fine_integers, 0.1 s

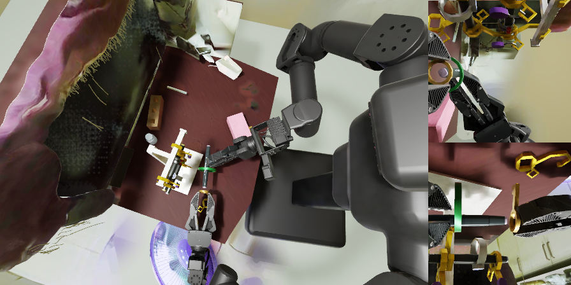R 384 3 118, 78 43 -46, 49 4 87, 14. L 385 115 115, 8 -99 13, -100 -8 -2, 32. Camera 348 126 859, 4 -25 -97, -99 -17 0
38413,323,11825,14060,19044,13045,1418,38518,11535,11467,11595,-10857,13441,3165

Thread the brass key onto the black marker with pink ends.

38409,333,11827,14068,19043,13061,0,38526,10956,11448,11612,-10874,13413,0
